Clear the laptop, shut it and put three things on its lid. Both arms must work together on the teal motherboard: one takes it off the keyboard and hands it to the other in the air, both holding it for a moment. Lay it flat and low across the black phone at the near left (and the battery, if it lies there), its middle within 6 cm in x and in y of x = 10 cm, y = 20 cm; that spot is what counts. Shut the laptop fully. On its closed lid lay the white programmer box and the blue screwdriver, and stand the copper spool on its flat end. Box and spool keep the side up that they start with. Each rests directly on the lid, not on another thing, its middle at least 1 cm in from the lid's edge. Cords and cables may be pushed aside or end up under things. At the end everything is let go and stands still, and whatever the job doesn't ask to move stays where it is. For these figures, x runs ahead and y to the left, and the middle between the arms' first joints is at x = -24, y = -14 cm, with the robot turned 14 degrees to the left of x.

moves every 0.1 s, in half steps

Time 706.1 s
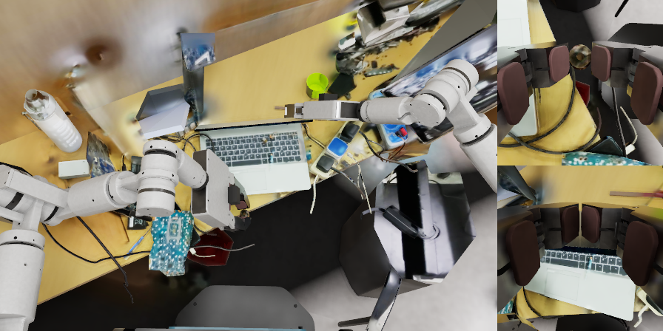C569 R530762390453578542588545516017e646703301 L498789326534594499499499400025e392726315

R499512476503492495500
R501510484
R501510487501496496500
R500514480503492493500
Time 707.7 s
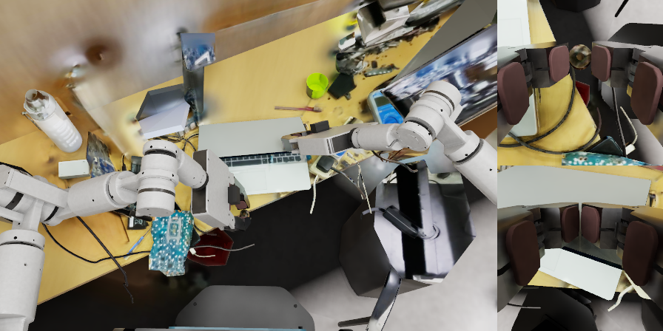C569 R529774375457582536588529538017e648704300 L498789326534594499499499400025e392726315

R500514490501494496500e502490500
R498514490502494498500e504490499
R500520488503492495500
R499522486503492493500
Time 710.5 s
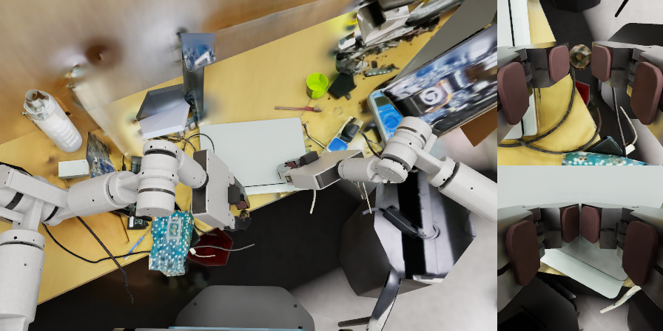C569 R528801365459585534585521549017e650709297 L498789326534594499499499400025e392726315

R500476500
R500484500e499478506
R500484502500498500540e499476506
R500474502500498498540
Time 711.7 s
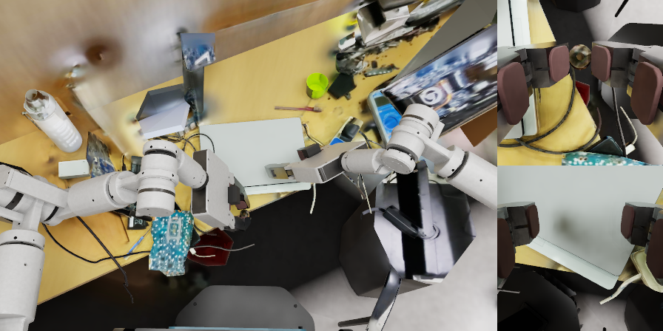C569 R528789365460585534584520550101e650700299 L498789326534594499499499400025e392726315

hold
hold
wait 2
R504494507e500502500
R517484523501500496500e496506501
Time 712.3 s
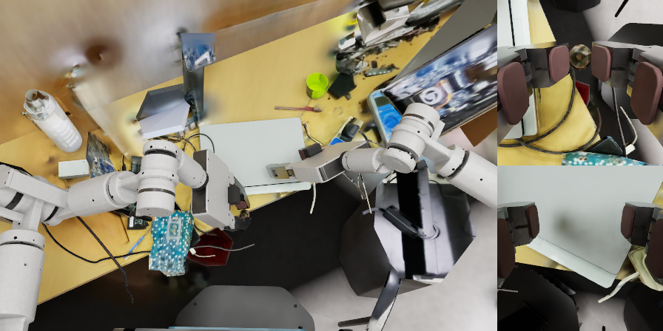C569 R530788366461585534585519549101e649700300 L498789326534594499499499400025e392726315

R536470544502500491500e491512504
R550454555502500491500e489518504
R563446556502502489500e487520505
R573446546498502490500e483522508
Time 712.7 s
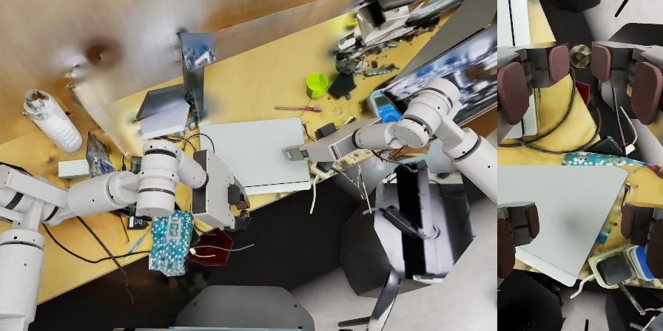C569 R542779376468588535586512549101e647704301 L498789326534594499499499400025e392726315

R578446533494502491500e483522508
R579450518491500494500e483520508
R570456502489498496500e485518505
R558466492490500500500e489516504
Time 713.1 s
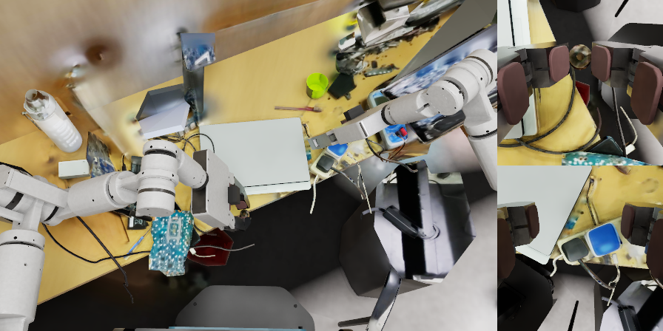C569 R558769378472592528586511549101e644708302 L498789326534594499499499400025e392726315

R542476487490498500500e493512504
R527486492494498501500e495506503
R507492496e498502500
hold
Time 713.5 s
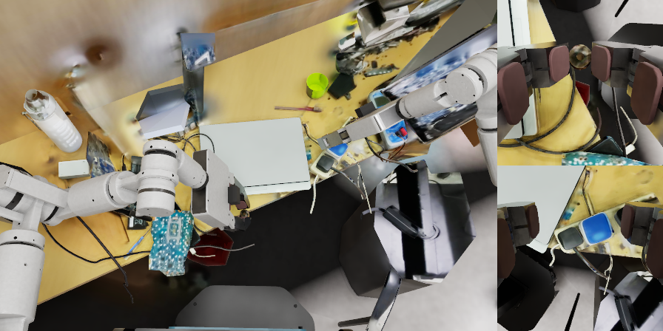C569 R563767377471593524586514550101e643710302 L498789326534594499499499400025e392726315

hold
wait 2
L510500508500496500500e506498501
L537502531498486498500e527492504
L566506560495472497500e552486505
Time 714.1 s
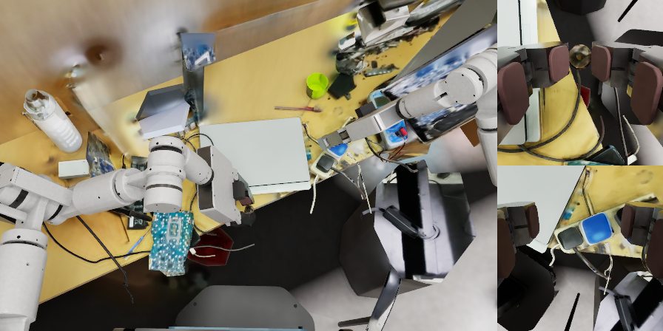C569 R563767377471593524586514550101e643710302 L503790332535594501508498400025e396725316

L581514585496462499500e573478505
L582520599498458500500e584472503
L575522607500458502500e590470500
L558522600503462504500e583472495
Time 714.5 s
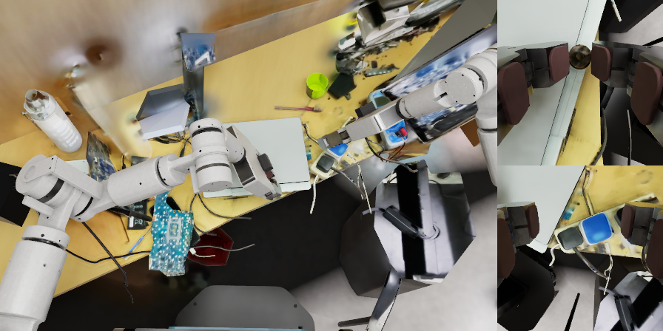C569 R563767377471593524586514550101e643710302 L519794353533594510538497408025e411720316

L538518584505468503500e564478493
L520510549505480503500e540486494
L509504514500494502500e518494496
hold
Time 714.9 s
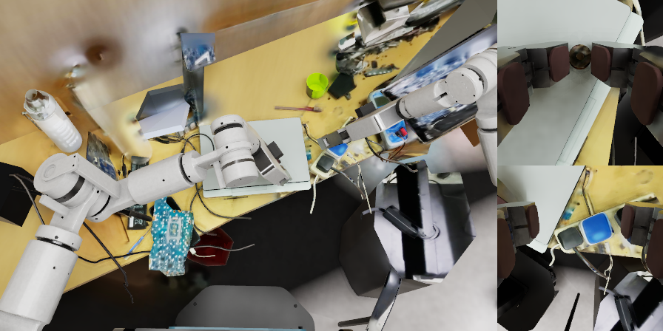C569 R563767377471593524586514550101e643710302 L524796362530594516549499413025e420717315

hold
hold
hold
L500512500
L500524500
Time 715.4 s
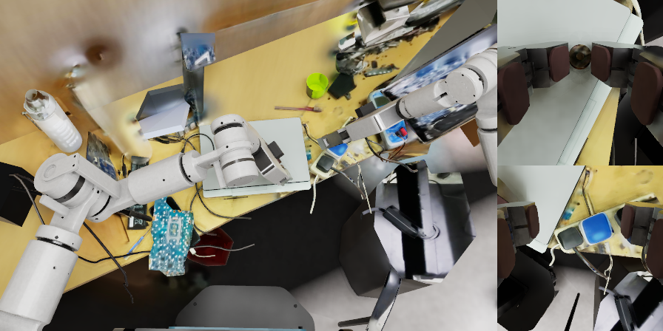C569 R563767377471593524586514550101e643710302 L524797362530594516549499413025e420718315

L500522500e510534481
L500518500e514538479
L503516493
L501510496
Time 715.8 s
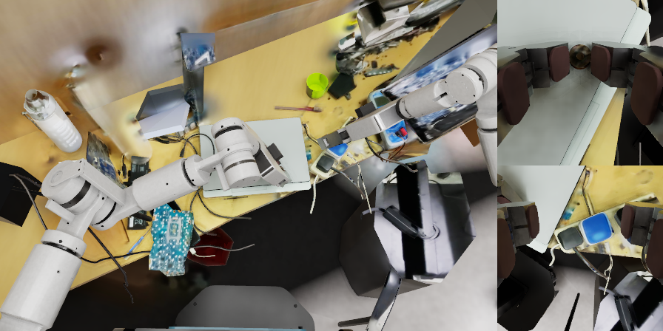C569 R563767377471593524586514550101e643710302 L524800363530594516549499413025e422723312

L500506498
L500502500500500500514e510518488
L500498500500500500514e512518487
L504498497500500500516
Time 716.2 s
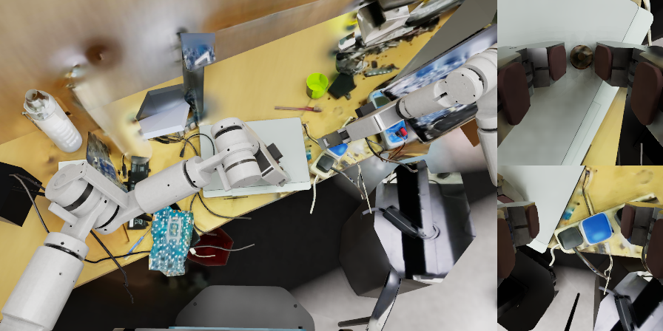C569 R563767377471593524586514550101e643710302 L524800363530594517549500413043e423725311

L502496498500500500515
L500494498
L500492500
L500484500
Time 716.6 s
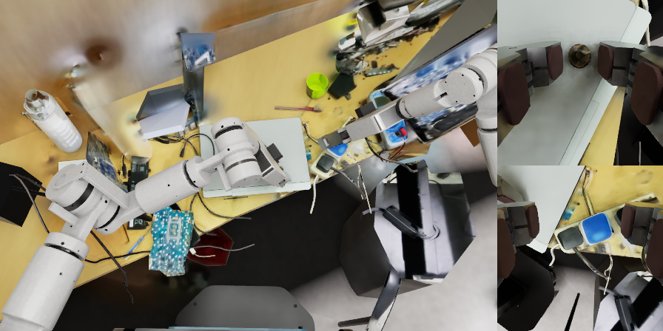C569 R563767377471593524586514550101e643710302 L523799363530594516550500413050e424725311

L500476500
L500472502e508494500
L500472502e506492501
L502472498
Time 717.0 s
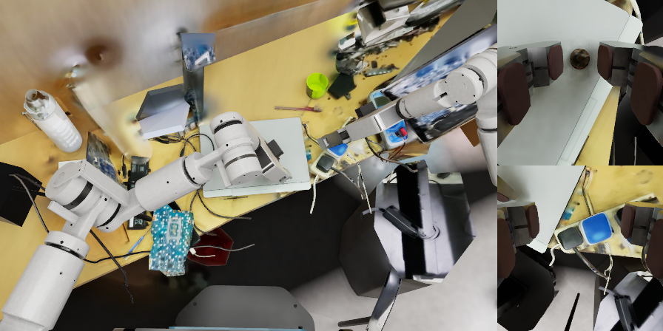C569 R563767377471593524586514550101e643710302 L523794363530594517549500413050e425722311

L500472500500500500540
L502472500500500500540
L502480500500500500525
L500480502500500500513
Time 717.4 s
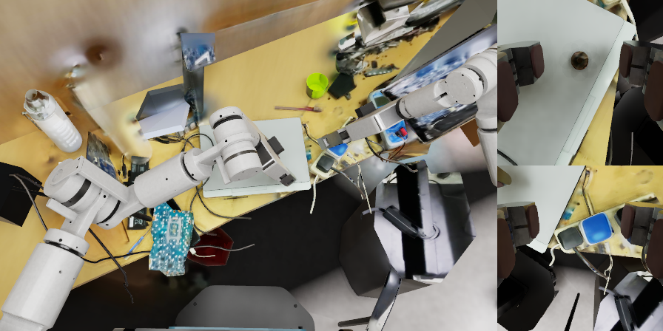C569 R563767377471593524586514550101e643710302 L524788363530594517549500413099e425719312

L500478500
L500486500
Le493496506
hold
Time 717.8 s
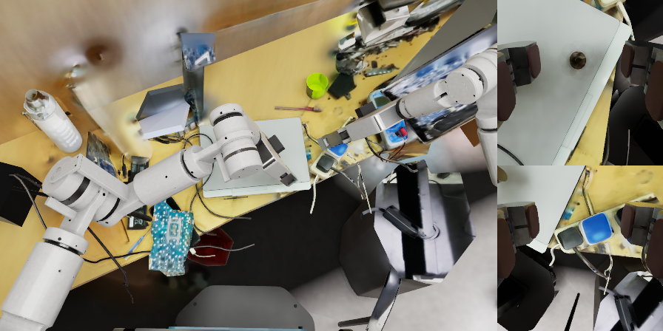C569 R563767377471593524586514550101e643710302 L524786362530594516549499413102e426717313

hold
hold
hold
L494490501e491498504
L472462504500506498500e473482516
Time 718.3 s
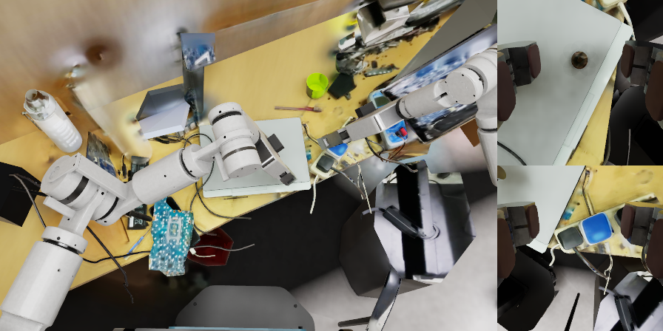C569 R563767377471593524586514550101e643710302 L522784362530594516548499413102e423715314

L444422508500512498500e447462529
L412380510502516500500e425436540
L387344505506524499500e405416542
L360324496510530500500e387404536
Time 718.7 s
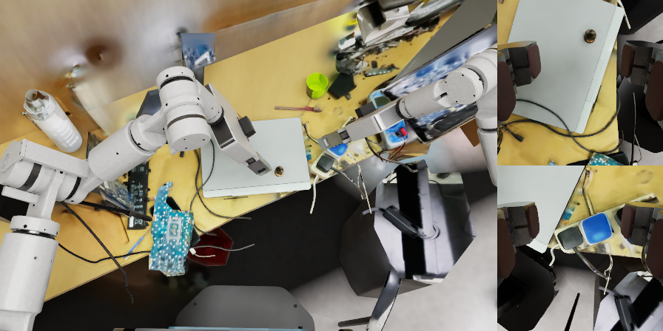C569 R563767377471593524586514550101e643710302 L502758362532594512534500406102e407702321

L337306483517534503500e375390526
L318304469524536507500e367382509
L302316462531536512500e363384492
L290330452537538519500e366388475
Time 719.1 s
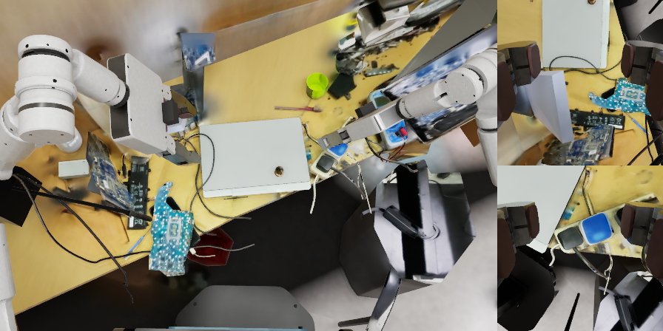C569 R563767377471593524586514550101e643710302 L462719353529594520505519402102e380679322

L287358448537534523500e373400459
L296380451538528527500e381414449
L320406460536520525500e401434447
L344428469532514524500e418454450
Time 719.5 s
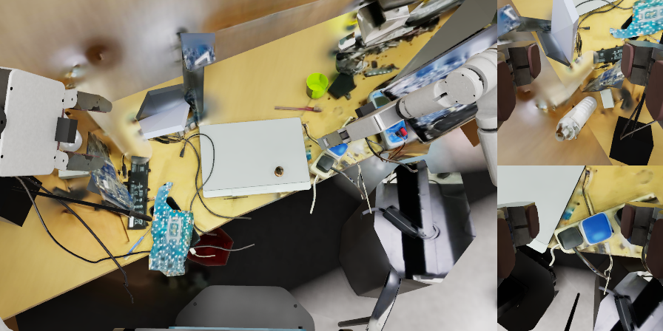C569 R563767377471593524586514550101e643710302 L421696343517590540479543412102e357662313

L383448475524510519500e440468459
L432470488515506511500e464482475
L474488495505502503500e485494489
L496498499
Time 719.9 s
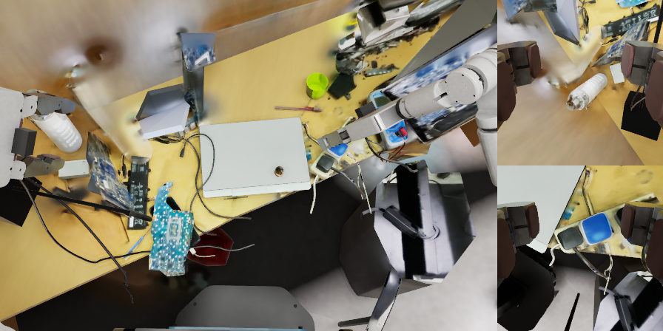C569 R563767377471593524586514550101e643710302 L409691340512587547472548417102e350659309

hold
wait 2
L501512506498498500500e500508502
L503544524487492499500e498530511
L502588547477486497500e495560517
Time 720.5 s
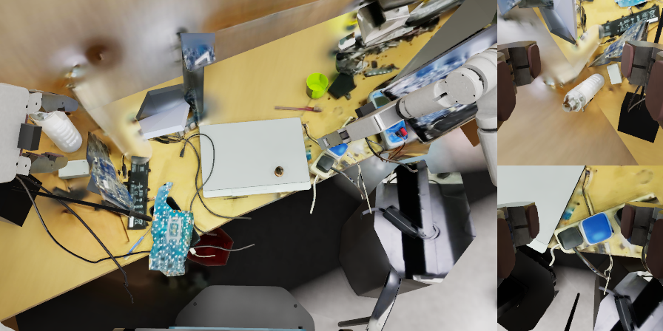C569 R563767377471593524586514550101e643710302 L408697344511590543476544413102e350663310

L493632565469478496500e494586520
L477674574465472499500e491606516
L454714575464468505500e490620510
L425736563468468515500e490622500
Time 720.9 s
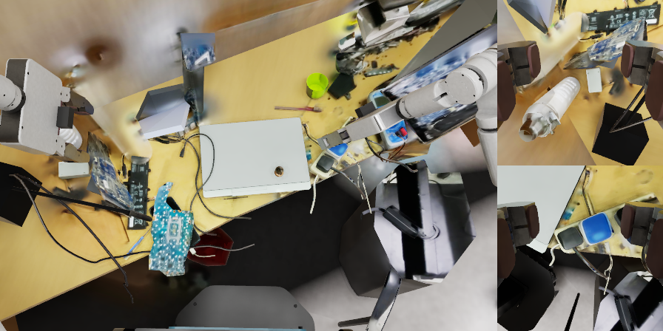C569 R563767377471593524586514550101e643710302 L402735361503598522495522403102e348685312

L400748541470470521500e490620490
L385732518475476526500e490606482
L385700495479484527500e489590478
L405652483484490522500e492568479
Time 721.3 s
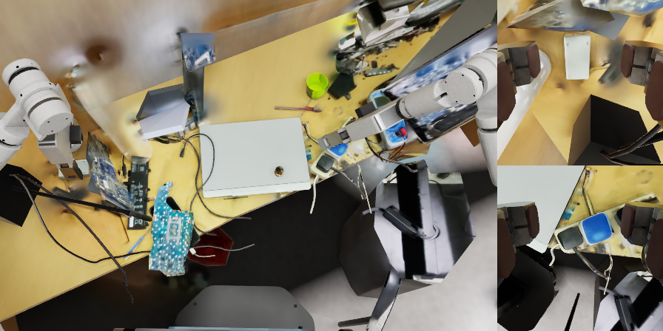C569 R563767377471593524586514550101e643710302 L379780364483598504508506401102e346705309

L438592484491494514500e495540487
L476536491495498505500e499516494
L497506496
hold
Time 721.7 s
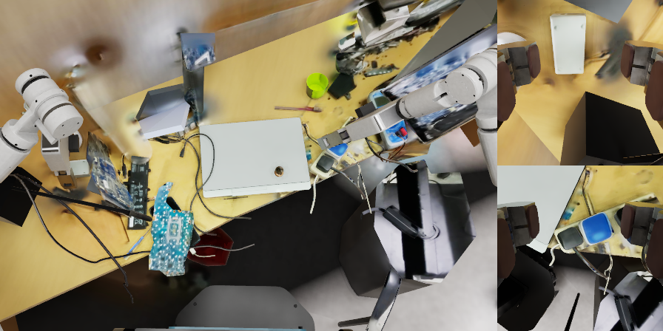C569 R563767377471593524586514550101e643710302 L373789362479598500510502401102e345710308

hold
hold
L498512502
L497524507
L495528507e516536497
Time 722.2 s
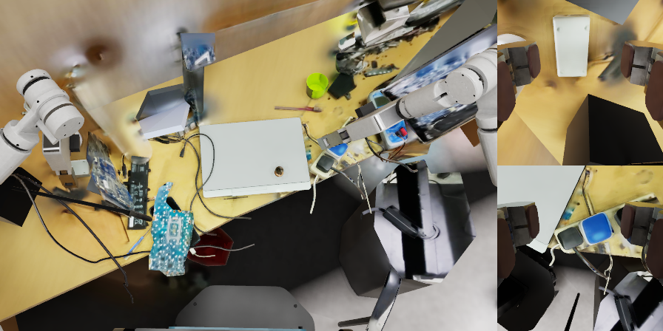C569 R563767377471593524586514550101e643710302 L373791364479598501510503401102e346711307

L497526505e522544496
L502530500
L500530498
L498530498e512536491
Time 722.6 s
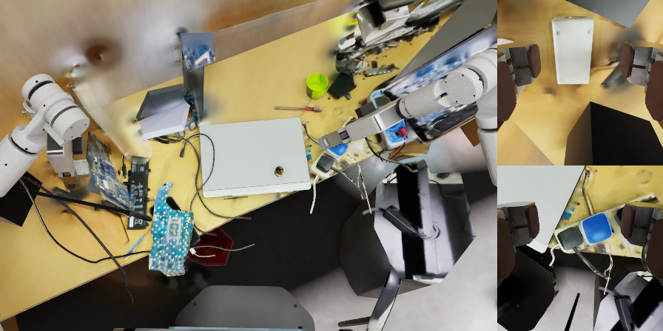C569 R563767377471593524586514550101e643710302 L373797365479598501510503401102e348718306

L498520498e519538494
L503518495
L500522498
L498514500
